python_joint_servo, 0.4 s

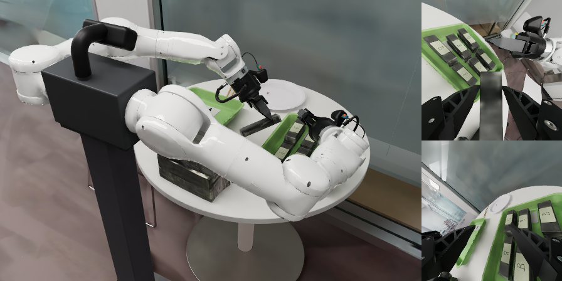R joints -68 -24 56 -71 93 23 37, 552 -335 194, 74 62 -26, 33 -67 -66, 65. L joints 3 -85 7 -67 -124 44 10, 464 -231 211, 8 -65 -76, -70 -58 42, 41. Camera -537 -608 922, 69 41 -60, 50 -86 -1
right.servo_j([-1.187, -0.419, 0.986, -1.247, 1.623, 0.404, 0.647])
right.gripper.move(0.065)
left.servo_j([0.051, -1.489, 0.118, -1.168, -2.170, 0.760, 0.182])
left.gripper.move(0.041)

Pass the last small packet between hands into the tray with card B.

right.servo_j([-1.349, -0.475, 1.091, -1.340, 1.712, 0.342, 0.759])
right.gripper.move(0.066)
left.servo_j([0.126, -1.278, 0.077, -1.215, -2.050, 0.633, -0.150])
left.gripper.move(0.026)
